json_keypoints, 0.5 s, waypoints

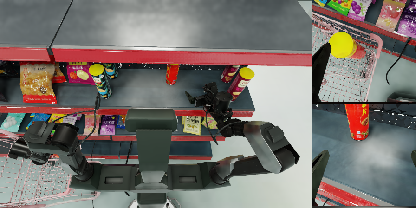R 334 -209 159, 89 36 -28, 36 -93 -3, 106. L 123 492 19, 65 31 -70, 37 -93 -8, 106. Camera -159 -1 828, 52 -1 -85, 2 -100 2
{"right": {"points": [226.7, -252.5, 191.7, 310.7, -150.9, 160.6, 356.7, -268.1, 156.7]}, "left": {"points": [45.4, 454.3, 102.7, 146.2, 433.5, 14.4, 99.9, 550.3, 24.0]}}

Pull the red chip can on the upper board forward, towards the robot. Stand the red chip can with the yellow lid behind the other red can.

{"right": {"points": [324.0, -189.1, 185.9, 405.9, -83.4, 163.8, 457.4, -198.4, 163.3]}, "left": {"points": [-16.4, 566.0, -10.0, 103.9, 525.7, -57.8, 72.2, 646.6, -73.5]}}
